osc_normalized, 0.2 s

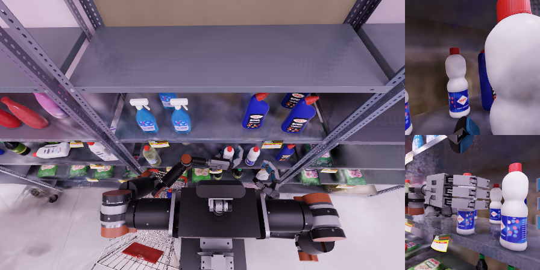R 241 -258 156, 54 84 5, -73 43 53, 121, tips -102 -40 148, -150 -182 138, -123 -202 135, -93 -218 133. L 425 -90 103, 98 -20 -3, -17 -88 44, 84, tips -102 52 142, -122 151 144, -95 170 143, -63 178 139. Camera -104 43 1227, 50 3 -86, 1 -100 -2

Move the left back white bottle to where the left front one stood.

[0.000, 0.000, 0.000, 0.000, 0.000, 0.000, -0.70, 0.000, 0.000, 0.000, 0.000, 0.000, 0.000, 0.000, 0.000, 0.000, 0.000, 0.000, 0.000, -0.176, 0.134, 0.008, -0.028, -0.029, -0.114, -0.53, -0.006, -0.037, 0.013, -0.076, 0.118, -0.011, -0.073, 0.121, -0.014, -0.069, 0.125, -0.001]
